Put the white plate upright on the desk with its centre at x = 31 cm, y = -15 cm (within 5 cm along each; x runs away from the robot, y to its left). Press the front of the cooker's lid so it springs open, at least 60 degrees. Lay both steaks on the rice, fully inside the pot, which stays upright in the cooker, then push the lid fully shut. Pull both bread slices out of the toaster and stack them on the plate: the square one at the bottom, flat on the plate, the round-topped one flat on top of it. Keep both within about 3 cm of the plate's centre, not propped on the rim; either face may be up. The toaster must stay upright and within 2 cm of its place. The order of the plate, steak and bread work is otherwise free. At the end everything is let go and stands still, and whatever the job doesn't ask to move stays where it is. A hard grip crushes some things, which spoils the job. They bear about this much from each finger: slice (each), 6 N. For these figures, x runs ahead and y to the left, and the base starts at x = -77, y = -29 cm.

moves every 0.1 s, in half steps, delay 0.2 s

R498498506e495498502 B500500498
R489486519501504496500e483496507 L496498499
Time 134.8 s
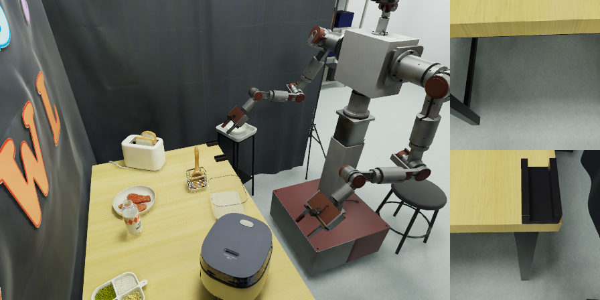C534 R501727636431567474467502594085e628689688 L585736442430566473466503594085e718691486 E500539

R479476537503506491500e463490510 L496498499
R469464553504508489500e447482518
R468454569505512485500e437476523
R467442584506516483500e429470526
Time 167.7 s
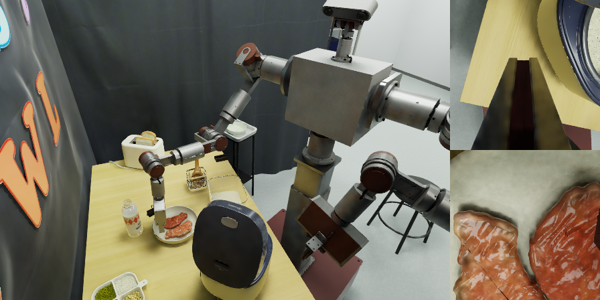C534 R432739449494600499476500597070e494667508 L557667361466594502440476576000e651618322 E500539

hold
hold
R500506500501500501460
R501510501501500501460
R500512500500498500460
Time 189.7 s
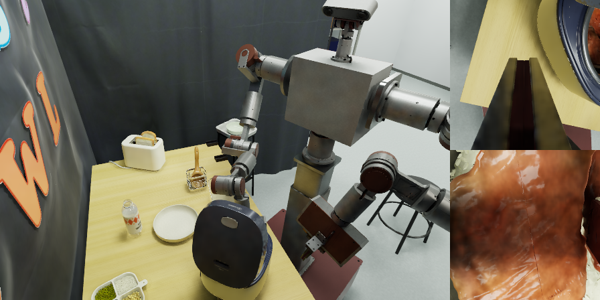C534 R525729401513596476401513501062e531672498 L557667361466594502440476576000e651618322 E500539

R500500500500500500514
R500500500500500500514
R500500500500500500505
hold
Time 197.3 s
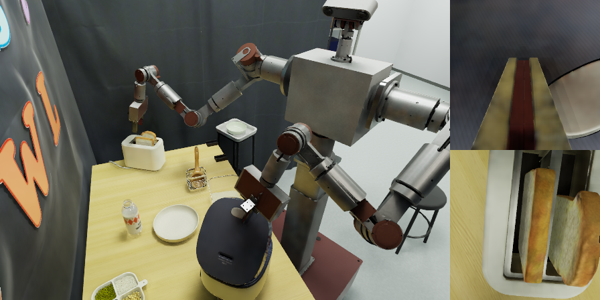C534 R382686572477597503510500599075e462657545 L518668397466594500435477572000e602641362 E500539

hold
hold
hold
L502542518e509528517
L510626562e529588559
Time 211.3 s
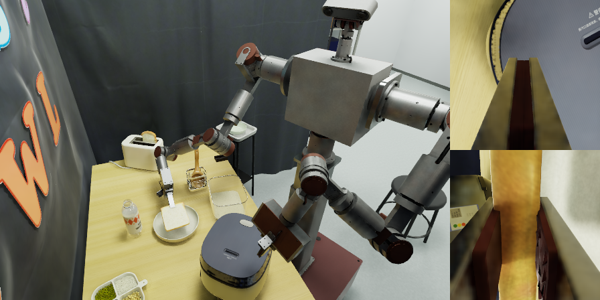C534 R443729464532540414483591537012e488661507 L529682374465594502439476576000e619661366 E500539

R500518503
R500524503
R500518503
R500514503
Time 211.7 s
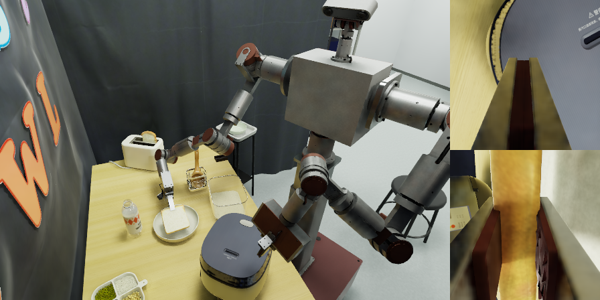C534 R443733464532540414483592536012e487662510 L529682374465594502439476576000e619661366 E500539

R499518501
R499518501
R499514501
R500508503500500500540
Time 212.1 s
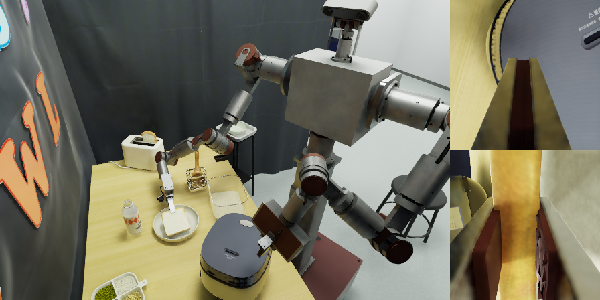C534 R442737464532540414483592536012e486664512 L529682374465594502439476576000e619661366 E500539

R501504501500500500540
R500500500500500500529
R500500500500500500509
hold
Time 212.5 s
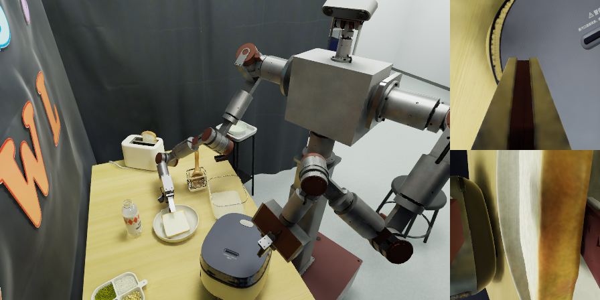C534 R442738464532540414483591536054e485664514 L529682374465594502439476576000e619661366 E500539

hold
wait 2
R496496510
R493492519
R492490523
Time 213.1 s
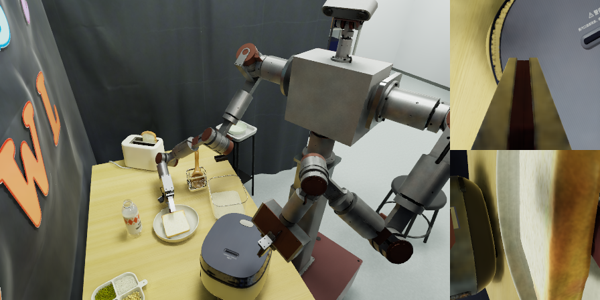C534 R442738465532540414483592536060e485664514 L529682374465594502439476576000e619661366 E500539

R492490523
R495494514
R495492514
R493488519
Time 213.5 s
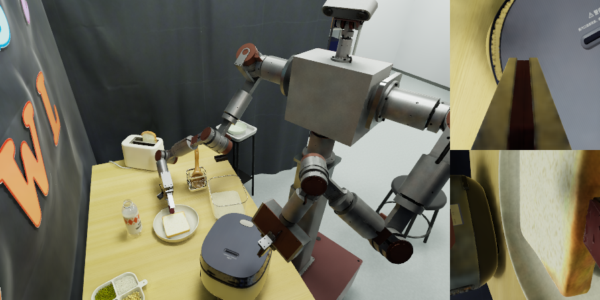C534 R441736469532540414483592536060e484664515 L529682374465594502439476576000e619661366 E500539

R493482516500500500495
R495478511500500500495
R497476506500500500495
R499474504500500500495
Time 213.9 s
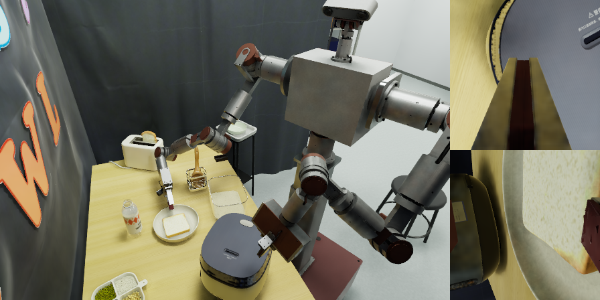C534 R440733472532540414483592536057e483664515 L529682374465594502439476576000e619661366 E500539

R499474501500500500495
R499476501500500500495
R500486500500500500495
R500496500500500500495
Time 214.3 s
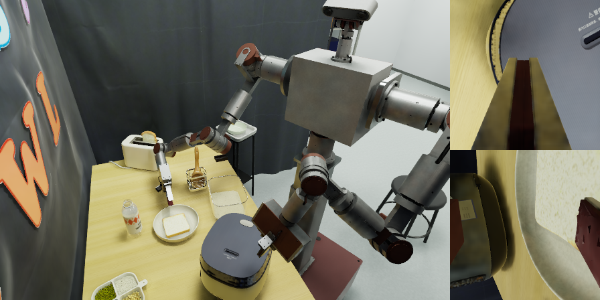C534 R439728473532540414483591537051e484662513 L529682374465594502439476576000e619661366 E500539

R500500500500500500495
R500500500500500500495
R500500500500500500495
hold
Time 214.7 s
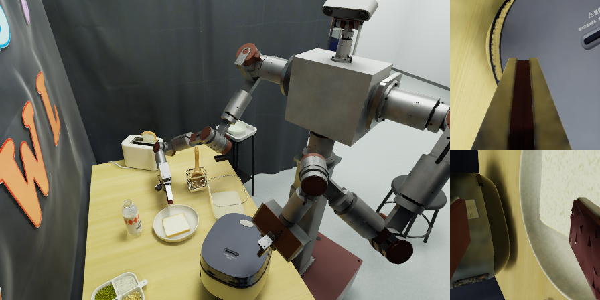C534 R439727473532540414483591537045e484662512 L529682374465594502439476576000e619661366 E500539

hold
hold
R494500506e497500503
R476498519506504503500e493502510
R451494539511508505500e489504520
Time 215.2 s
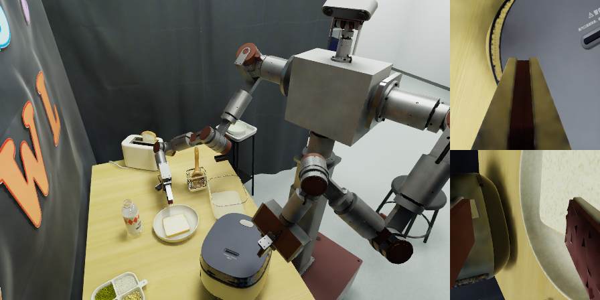C534 R439727473532540414483591537042e483662512 L529682374465594502439476576000e619661366 E500539

R429490559514512508500e481504531
R410484580519516510500e475506543
R394474593521518512500e471506553
R383466607524520515500e469506561
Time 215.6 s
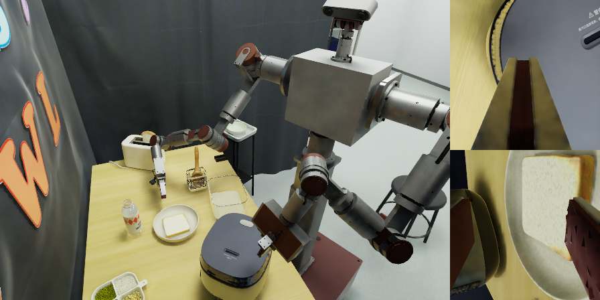C534 R428725482524548416482587545042e480662517 L529682374465594502439476576000e619661366 E500539

R379452617527522518500e469506570
R379440625529524519500e470506577
R382428625529524519500e469502584
R391418622527522521500e469500593
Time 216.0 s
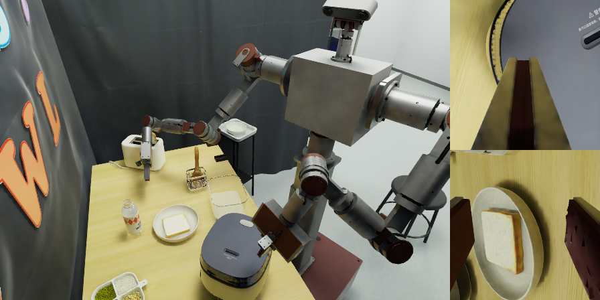C534 R403716505505565424482575563042e474664531 L529682374465594502439476576000e619661366 E500539

R402410616529522522500e472496601
R416408608529520519500e475492607
R431410597529516516500e477484611
R446416587527514515500e481480612
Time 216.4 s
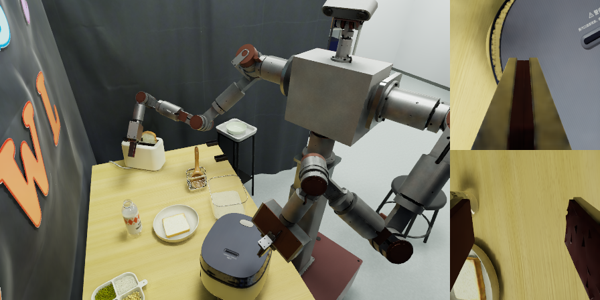C534 R381699529483578440485558580042e468663550 L529682374465594502439476576000e619661366 E500539

R462428574527514512500e487476615
R477442567527512509500e491470616
R490460562526510505500e497464616
R503476561524510501500e501456612
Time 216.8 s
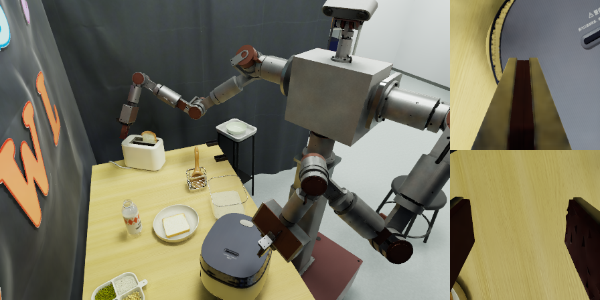C534 R371683546469586459491540591042e464659574 L529682374465594502439476576000e619661366 E500539

R514492561523510497500e505452607
R522504563523510494500e508448602
R530514567522512491500e512444595
R534522569521512490500e514444586
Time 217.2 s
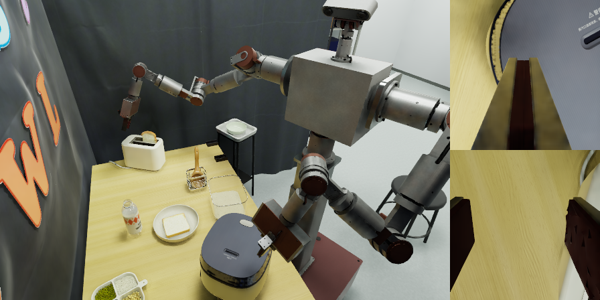C534 R372679558467592477499524597042e464650596 L529682374465594502439476576000e619661366 E500539

R538526570518512490500e517444577
R540526571517514488500e517448569
R539524569514514488500e517450558
R535518562513512490500e515456548
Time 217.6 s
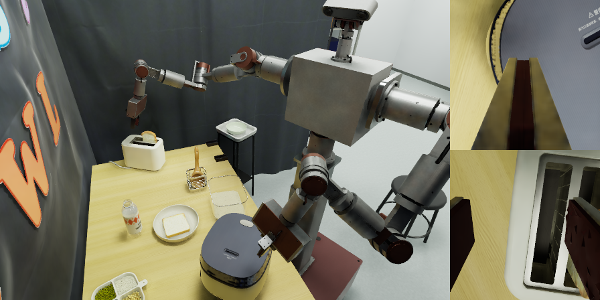C534 R379684572473596493510510599042e467638614 L529682374465594502439476576000e619661366 E500539

R529516553510510493500e512464537
R521512539507508496500e510474527
R513506524506506497500e506484514
R506502508e502494504
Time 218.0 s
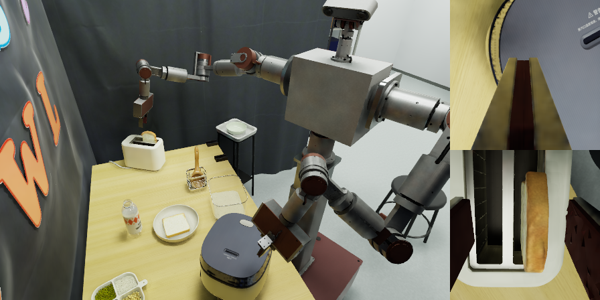C534 R386687584479598503520501598042e470630623 L529682374465594502439476576000e618661366 E500539

hold
hold
hold
hold
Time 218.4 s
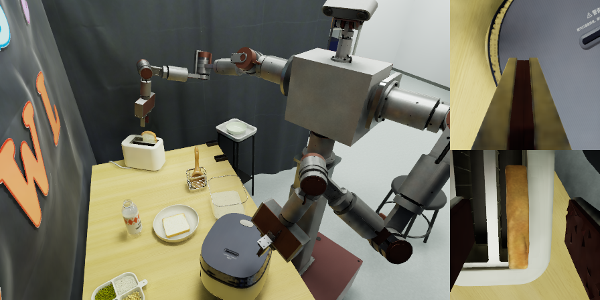C534 R388688586480598505522499598042e471629624 L529682374465594502440476576000e618661366 E500539

R501510499497500494500
R506522497497500489500
R507526496498500487500
R507526493497500486500
R503516494497500492500
R501516496498500496500
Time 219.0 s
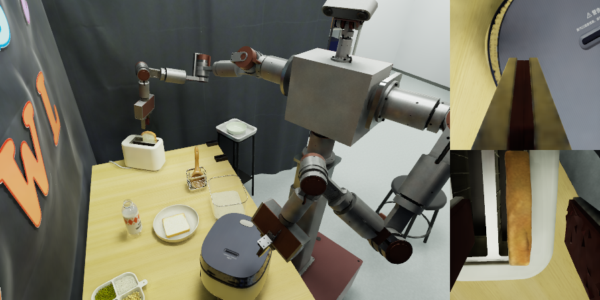C534 R389692586488599503521500598042e469632621 L529682374465594502440476576000e618661366 E500539

R503524497498500496500
R501518499
R500518500
R500524500
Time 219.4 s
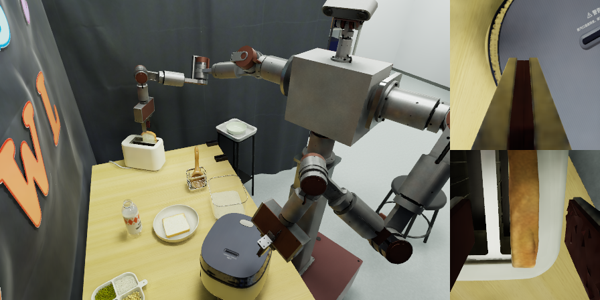C534 R389696585492600502521500598042e468634619 L529682374465594502440476576000e618661366 E500539

R501518499
R501518499
R500524500
R500518500
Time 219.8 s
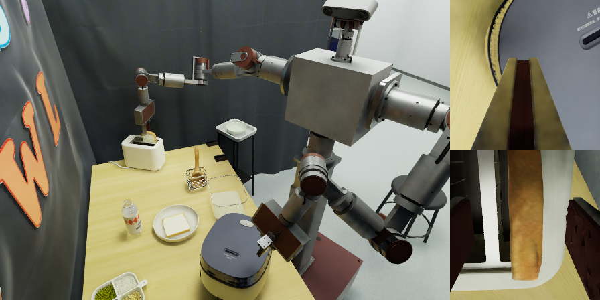C534 R389700585492600502521500598042e468635618 L529682374465594502440476576000e618661366 E500539

R500516500
R500518500
R501518501
R501516501
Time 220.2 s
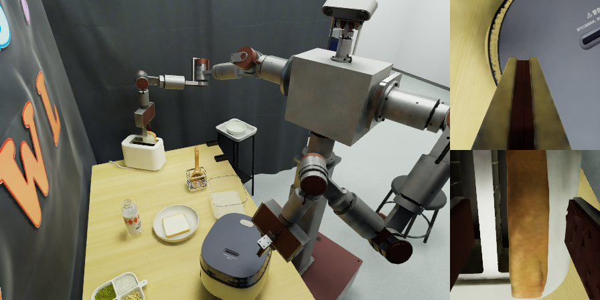C534 R389703585492600501521500598042e469636618 L529682374465594502440476576000e618661366 E500539

R500510500500498500495
R500504500500498500495
R500500500500500500495
R500500500500500500495
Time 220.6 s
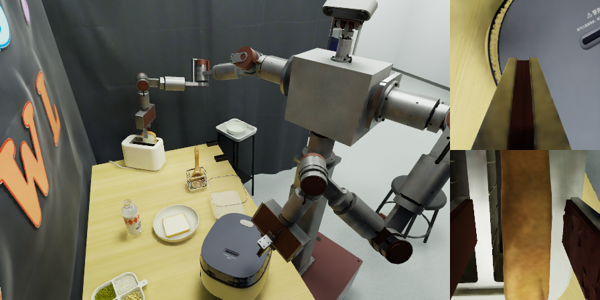C534 R389706585492600502521500598039e469637618 L529682374465594502440476576000e618661366 E500539

R500500500500500500495
R500500500500500500495
R500500500500500500495
R500500500500500500495
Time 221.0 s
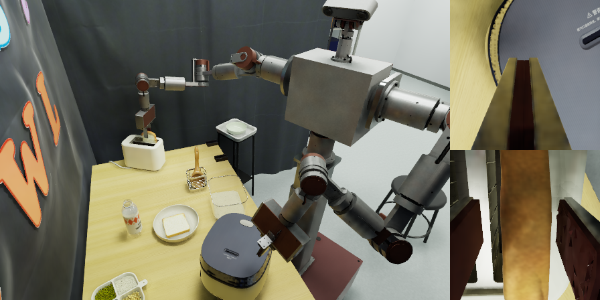C534 R389706585492600502521500598033e469637618 L529682374465594502440476576000e618661366 E500539

R500500500500500500495
R500500500500500500495
R500500500500500500495
R500500500500500500495
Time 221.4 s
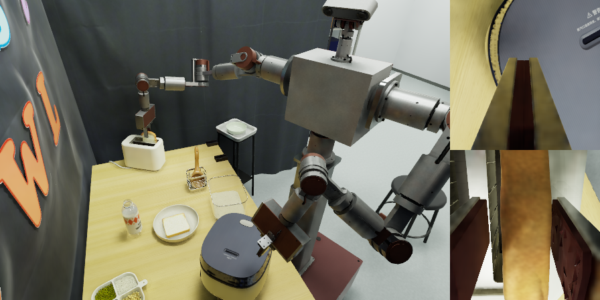C534 R389706585492600502521500598027e469637618 L529682374465594502440476576000e618661366 E500539

R500500500500500500495
R500500500500500500495
R500500500500500500495
R500500500500500500495
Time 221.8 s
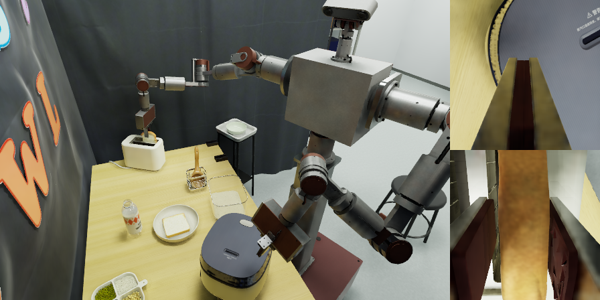C534 R389706585492600502521500598020e469637618 L529682374465594502440476576000e618661366 E500539

R500500500500500500495
R500500500500500500495
hold
hold
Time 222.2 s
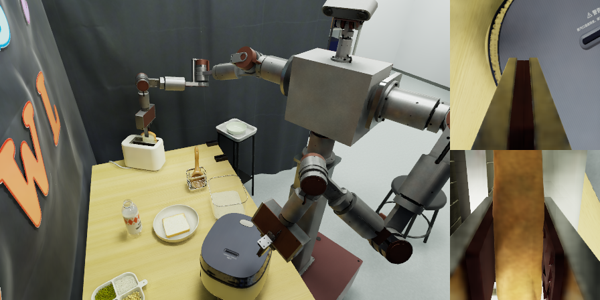C534 R389706585492600502521500598015e469637618 L529682374465594502440476576000e618661366 E500539

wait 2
R500492500
R500486500
R500478500
R500472500
R500482500
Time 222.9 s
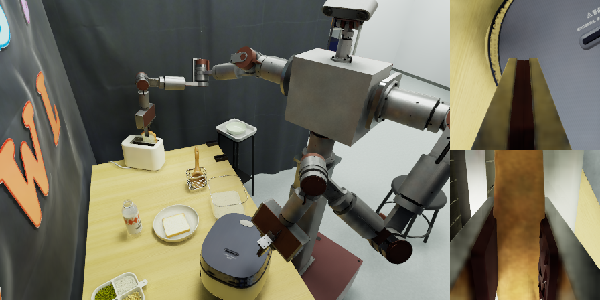C534 R390705585492600502521500598013e469637618 L529682374465594502440476576000e618661366 E500539

R500482500
R500476500
R497472500
R497470500
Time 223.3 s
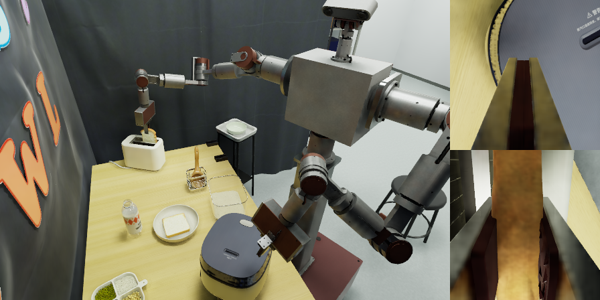C534 R390700585492600502521500598013e469635619 L529682374465594502440476576000e618661366 E500539

R500470500
R500472500
R500472500
R500472500
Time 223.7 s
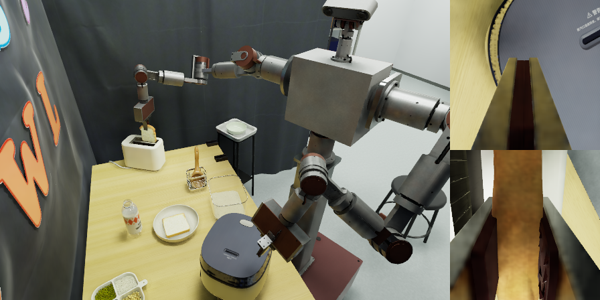C534 R390694585492600502521500598013e468633619 L529682374465594502440476576000e618661366 E500539

R500472500
R499470499
R497470500
R500480500
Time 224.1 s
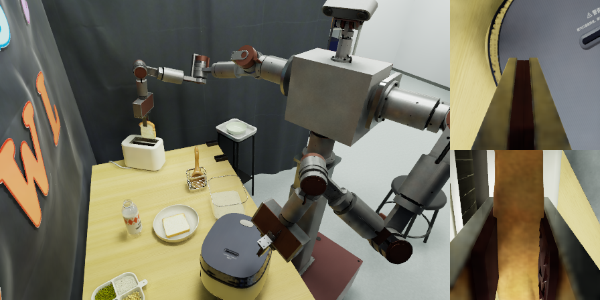C534 R390688585492600502521500598013e467632619 L529682374465594502440476576000e618661366 E500539

R500492500
hold
hold
hold
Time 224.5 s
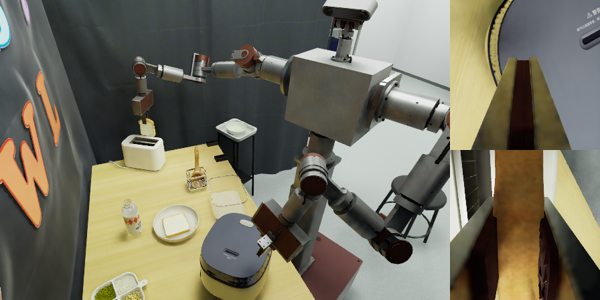C534 R390685585492600502521500598013e466631618 L529682374465594502440476576000e618661366 E500539

R497500494e497504494
R492500479496496502500e494512486
R488500458492490503500e492522473
R484500438487486505500e488532461
R480500420485484505500e485540447
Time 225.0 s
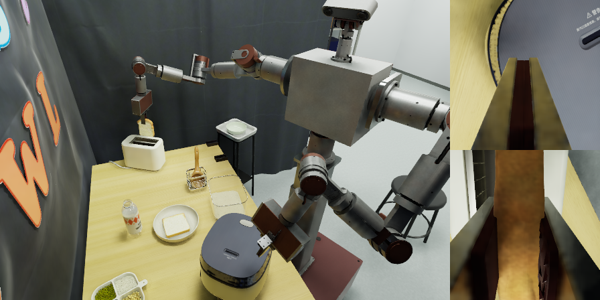C534 R388684582491600499518502598013e465633616 L529682374465594502440476576000e618661366 E500539

R479500406480482506500e486546434
R479500394478480506500e487552424
R485504389475480506500e489556413
R490504383472480506500e495558404
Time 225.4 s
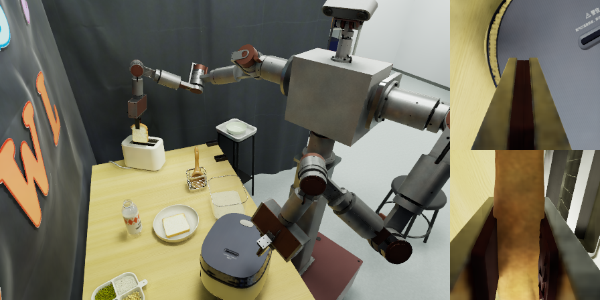C534 R384684565488598486505515599013e463641604 L528682374465594503440476576000e618661366 E500539

R497510384470480505500e502556397
R504516385468480502500e506554390
R514526386467482499500e513550385
R524534388467484497500e520546384
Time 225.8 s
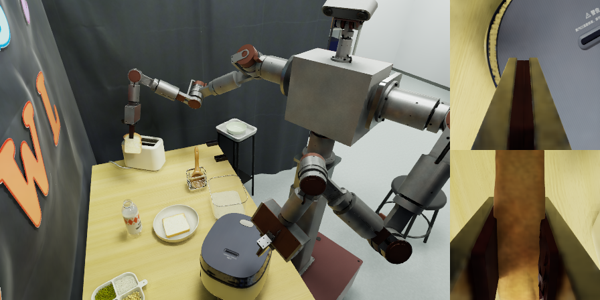C534 R382685541487592464488535593013e462653584 L528682374465594503440476576000e618661366 E500539

R537544389467484494500e528542383
R550554390466484492500e535538385
R564562392466484490500e541532387
R575566392469486487500e545526391
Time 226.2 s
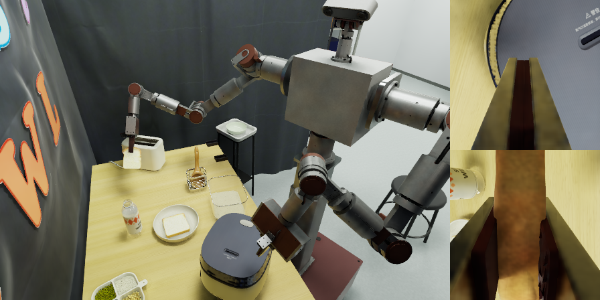C534 R388692519495581442478556580013e467662560 L528682374465594503440476576000e618661366 E500539

R586570392470486485500e548520397
R598570394470486482500e550514404
R606566397471486481500e550510412
R609558403474486484500e552506422
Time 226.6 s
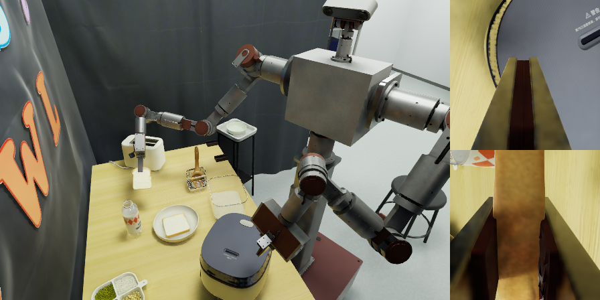C534 R404706497509565425476575562013e476668538 L528682374465594503440476576000e618661366 E500539

R610550408476488485500e549504431
R603542418478488485500e545502441
R594534430483490486500e537500452
R579524443486492489500e533500462
